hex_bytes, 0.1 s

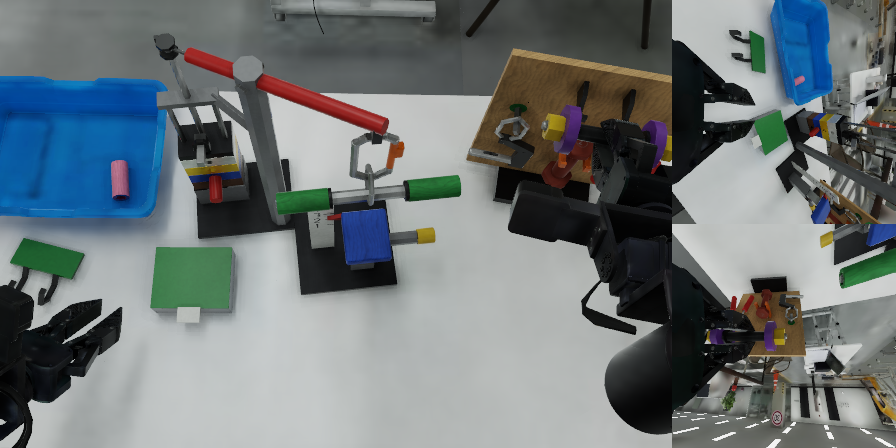R 320 690 350, 16 56 81, 13 -83 54, 19. L -322 908 188, 32 73 61, 92 -9 -37, 29. Camera 1012, 0 94 33, 100 0 0

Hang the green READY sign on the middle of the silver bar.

800800800800800800F657926BD7FC86A7BA7EEBA5
